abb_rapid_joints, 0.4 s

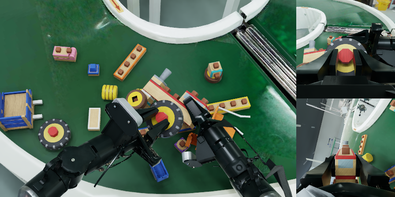R joints 31 105 -52 -16 -42 -96, 420 2 164, 75 65 -11, 14 -32 -94, 31. L joints -30 76 -50 -83 11 85, 342 61 229, 72 -61 -34, -64 -77 3, 24. Camera 10 22 1019, 42 9 -90, 20 -98 0
T_ROB_R: MoveAbsJ [30.6,104.8,-52.0,-15.8,-41.5,-96.0], vmax, fine, tool0;
T_ROB_R: g_MoveTo 31.1;
T_ROB_L: MoveAbsJ [-29.5,76.1,-50.1,-83.3,11.2,84.7], vmax, fine, tool0;
T_ROB_L: g_MoveTo 23.8;

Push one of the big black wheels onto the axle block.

T_ROB_R: MoveAbsJ [30.6,104.7,-52.0,-15.8,-41.5,-96.0], vmax, fine, tool0;
T_ROB_R: g_MoveTo 0.0;
T_ROB_L: MoveAbsJ [-29.0,76.8,-50.2,-84.4,12.1,85.6], vmax, fine, tool0;
T_ROB_L: g_MoveTo 0.0;
